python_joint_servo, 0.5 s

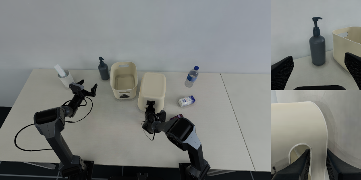R joints 49 118 -51 81 -39 53, 373 -91 32, 78 -10 -62, -62 5 -78, 27. L joints 16 117 -48 39 -64 -10, 492 315 160, 94 -31 -12, -31 -95 -1, 91. Camera -81 -6 952, 56 2 -83, 2 -100 -1
right.servo_j([0.860, 2.065, -0.891, 1.406, -0.689, 0.920])
right.gripper.move(0.027)
left.servo_j([0.278, 2.039, -0.840, 0.684, -1.111, -0.181])
left.gripper.move(0.091)

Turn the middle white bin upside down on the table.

right.servo_j([0.854, 2.067, -0.902, 1.432, -0.668, 0.915])
right.gripper.move(0.026)
left.gripper.move(0.092)
